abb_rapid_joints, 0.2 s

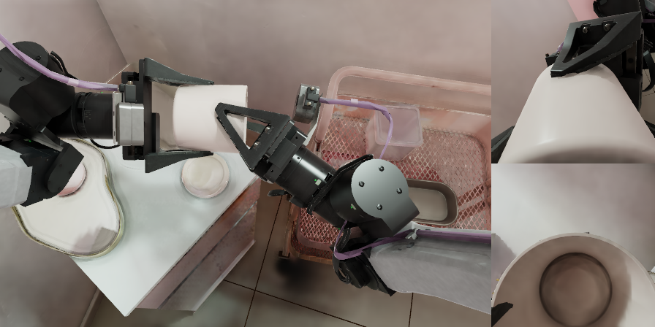R joints 38 98 26 83 -18 77, 301 -12 235, 55 81 19, 34 -1 -94, 80. L joints -22 99 45 55 69 29, 301 20 239, -2 -100 0, -87 1 -49, 79. Camera 83 -38 607, 40 1 -92, 2 -100 -1
T_ROB_R: MoveAbsJ [37.7,98.0,26.3,83.3,-17.8,76.7], vmax, fine, tool0;
T_ROB_R: g_MoveTo 79.8;
T_ROB_L: MoveAbsJ [-21.7,98.9,44.8,54.8,69.4,28.6], vmax, fine, tool0;
T_ROB_L: g_MoveTo 78.5;

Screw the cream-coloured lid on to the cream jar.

T_ROB_R: MoveAbsJ [37.5,97.9,26.5,82.3,-18.4,76.7], vmax, fine, tool0;
T_ROB_R: g_MoveTo 89.6;
T_ROB_L: MoveAbsJ [-21.6,99.7,44.2,57.5,69.6,26.7], vmax, fine, tool0;
T_ROB_L: g_MoveTo 62.1;
